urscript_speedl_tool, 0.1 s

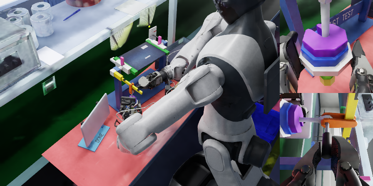R 7 883 966, -82 0 -57, 0 -100 -1, 13. L -41 960 930, 2 0 100, 100 4 -2, 68. Camera 1140, 0 69 72, 100 0 0

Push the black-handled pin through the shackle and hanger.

speedl(in_tool([0.001, -0.001, 0.018, 0.00, 0.00, 0.00]), a=5) # right
rq_move(255) # right
speedl(in_tool([0.000, 0.000, 0.000, 0.00, 0.00, 0.00]), a=5) # left
rq_move(145) # left
